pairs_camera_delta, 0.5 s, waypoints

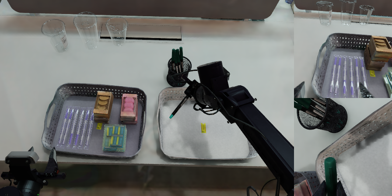R 148 -20 817, -17 -11 98, 76 62 20, 11. L -300 152 725, 3 -72 69, 100 -1 -5, 61. Camera 870, 1 -49 -87

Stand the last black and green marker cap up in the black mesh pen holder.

R: position x=-23 y=-105 z=-6 rotation rx=+43.1 ry=+8.4 rz=-27.1 grip=-6 | L: position x=+0 y=+0 z=+0 rotation rx=+0.0 ry=+0.1 rz=+0.1 grip=+1
